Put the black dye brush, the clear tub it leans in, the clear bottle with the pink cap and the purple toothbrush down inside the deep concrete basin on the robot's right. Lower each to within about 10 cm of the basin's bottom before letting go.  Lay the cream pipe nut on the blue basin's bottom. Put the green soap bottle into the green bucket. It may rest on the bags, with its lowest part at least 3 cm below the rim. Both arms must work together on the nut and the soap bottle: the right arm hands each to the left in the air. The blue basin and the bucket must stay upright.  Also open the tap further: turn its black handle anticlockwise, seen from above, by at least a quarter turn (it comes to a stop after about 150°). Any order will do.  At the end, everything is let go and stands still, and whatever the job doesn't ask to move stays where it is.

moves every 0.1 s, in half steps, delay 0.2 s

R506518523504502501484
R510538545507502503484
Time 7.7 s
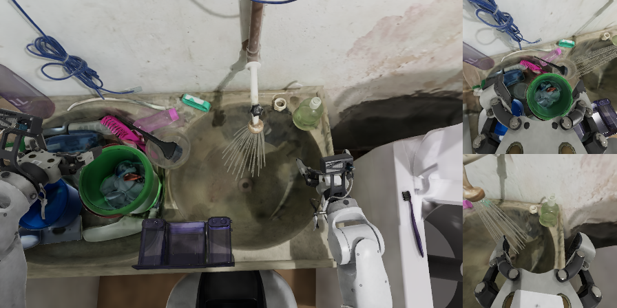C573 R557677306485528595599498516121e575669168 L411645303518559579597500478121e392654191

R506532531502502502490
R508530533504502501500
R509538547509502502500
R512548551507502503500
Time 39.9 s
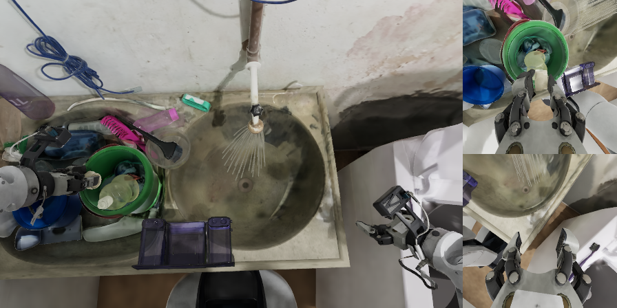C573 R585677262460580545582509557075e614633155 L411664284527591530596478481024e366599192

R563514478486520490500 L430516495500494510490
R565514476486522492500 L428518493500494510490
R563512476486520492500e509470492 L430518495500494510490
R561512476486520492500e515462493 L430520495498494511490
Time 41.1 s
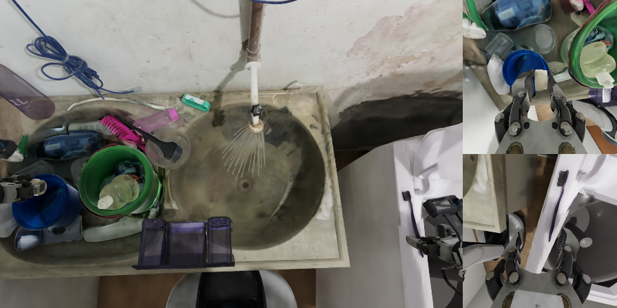C573 R620685249491595529599504517075e616622152 L371675282506595532599497490024e366589188

R528504489493510495500e509478504 L469514496499496504490
R523502492495508495500e509474504 L475512499
R517504493495504497500 L482510499
R513504493496504499500 L484508499
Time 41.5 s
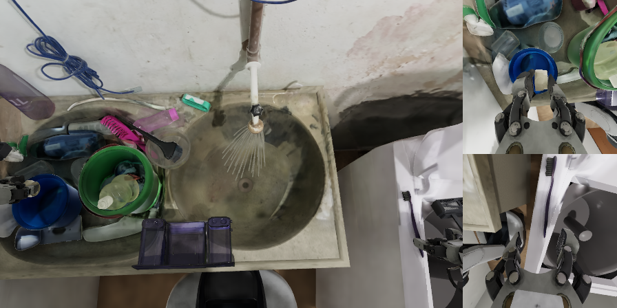C573 R625686247494596526599503510075e617620152 L366677282504595532600499491024e366590188

R511502496496504499500 L486508499500498502490
R511500496498504498500 L487508498
R511500496498504498500 L487506498
R513502493 L487506498500500502490
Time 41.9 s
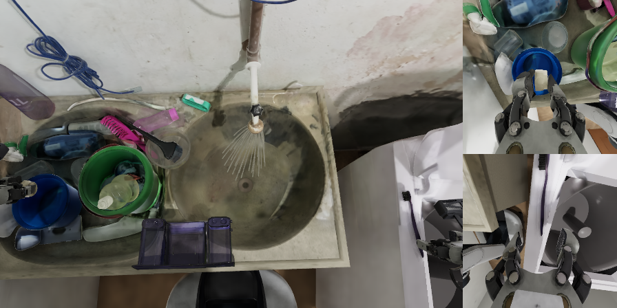C573 R628687246497597523600502507075e618618153 L363679282503594533600500492024e366591188

R511502496498504498500 L489506498
R508500499 L495504497
hold
hold
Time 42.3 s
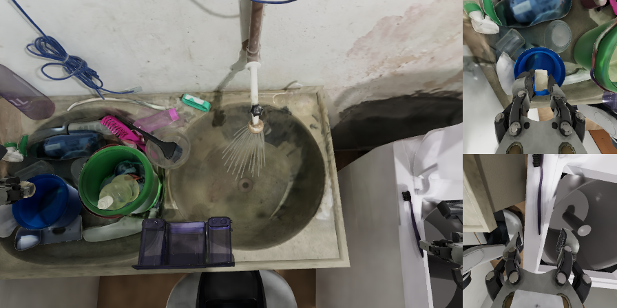C573 R630687245498597522600501504075e618618153 L361680282502594533600501492024e366591189

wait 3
L496526501
L496554501
L499574496
L500574498
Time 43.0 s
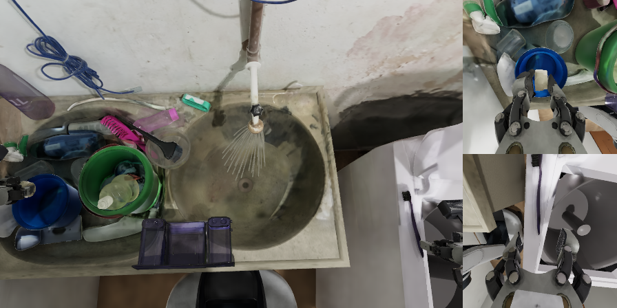C573 R630687245498598522600501504075e618618153 L360684282501594533600502492024e366593189

L500568498
L500568498
L500572498
L502568498
